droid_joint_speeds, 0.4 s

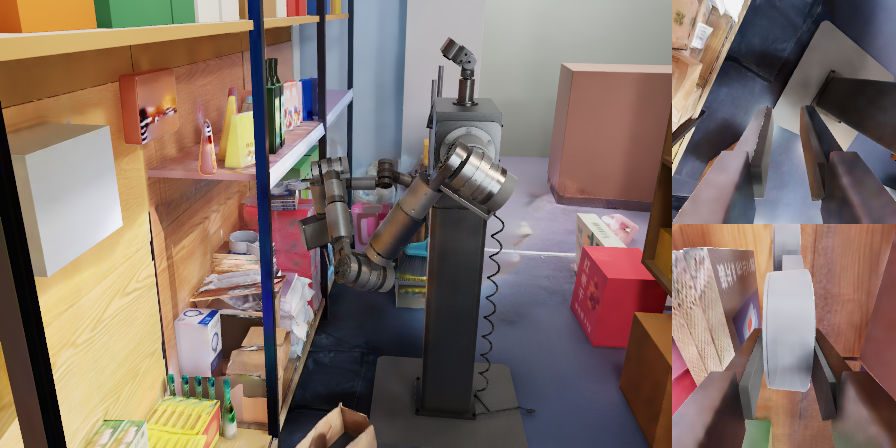R joints 101 -54 -105 -116 -11 37 -43, 536 -388 537, 100 2 -4, 4 1 100, 22. L joints -122 -97 147 -108 -41 118 -20, 366 86 443, -12 -20 -97, -85 -49 21, 15. Camera 132 1705 1155, 13 -93 -34, -99 -14 0

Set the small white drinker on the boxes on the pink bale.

[-0.07, -0.11, 0.14, 0.32, -0.32, -0.25, 0.18, 0.87, 0.00, 0.00, 0.00, 0.00, -0.01, -0.01, 0.00, 0.83]
